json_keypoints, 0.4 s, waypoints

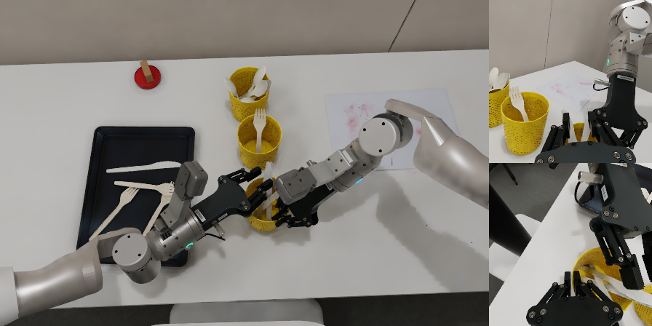R 334 -78 102, -33 62 -71, 88 48 1, 5. L 399 -45 155, 55 -83 -7, -79 -55 27, 28. Camera 149 -10 852, 38 -1 -93, -3 -100 0
{"right": {"points": [373.3, -153.0, 187.4, 322.8, -84.3, 102.0, 344.6, -72.4, 102.3]}, "left": {"points": [332.0, 54.5, 163.8, 379.7, -58.2, 161.9, 417.5, -31.7, 148.8]}}

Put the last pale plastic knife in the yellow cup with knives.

{"right": {"points": [373.3, -153.1, 187.2, 324.9, -83.2, 101.9, 342.5, -73.6, 102.2]}, "left": {"points": [317.0, 108.9, 216.2, 356.4, -5.3, 195.8, 396.3, 20.8, 185.5]}}
